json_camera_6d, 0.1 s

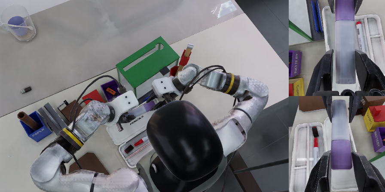R 24 29 892, -70 55 46, -44 -84 33, 25. L -38 56 878, 55 5 83, 46 82 -35, 25. Camera 968, 0 -38 -92
{"right": {"position": [0.024, 0.029, 0.892], "rotation": [-0.562, -0.028, -0.827, -0.440, -0.836, 0.328], "gripper": 0.025}, "left": {"position": [-0.038, 0.056, 0.878], "rotation": [0.699, -0.571, -0.431, 0.456, 0.819, -0.348], "gripper": 0.025}}

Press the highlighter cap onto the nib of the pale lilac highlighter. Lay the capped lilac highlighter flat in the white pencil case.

{"right": {"position": [0.025, 0.028, 0.893], "rotation": [-0.567, -0.034, -0.823, -0.439, -0.833, 0.337], "gripper": 0.042}, "left": {"position": [-0.041, 0.058, 0.879], "rotation": [0.702, -0.580, -0.413, 0.465, 0.813, -0.350], "gripper": 0.000}}
